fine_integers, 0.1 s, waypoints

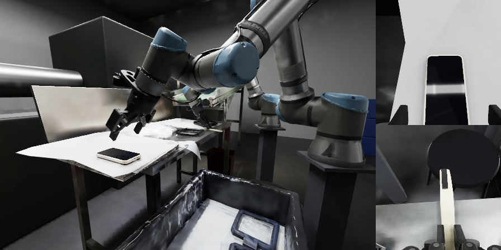R 434 -183 20, -52 25 -82, 43 90 0, 14. L 703 438 113, 55 -21 -81, -36 -93 0, 88. Camera 452 901 238, 11 -98 -18, -99 -11 0
43411,-18298,2013,-5572,-24725,-1787,1417,70335,43795,11328,28311,-5345,9301,8759

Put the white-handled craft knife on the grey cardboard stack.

43471,-18339,2105,-5569,-24753,-1821,0,70238,43760,10997,28343,-5347,9165,8760
